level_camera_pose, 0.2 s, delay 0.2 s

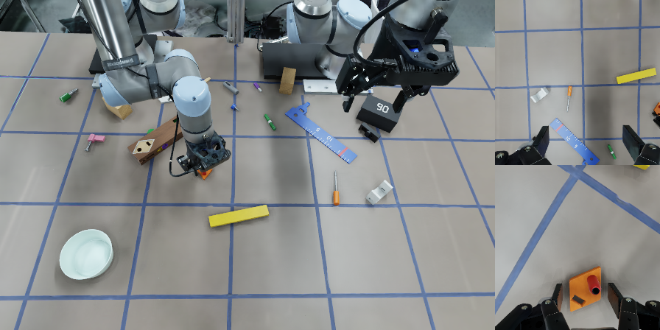R -91 788 451, 1 100 -1, -83 1 -56, 59. L 243 418 369, 2 100 -8, -100 2 0, 88. Camera 803, 4 86 51, 100 -5 0
R477697363501600499417501444059 L561604342502600492400502500088

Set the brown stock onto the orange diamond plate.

R477679363501600499418501443087
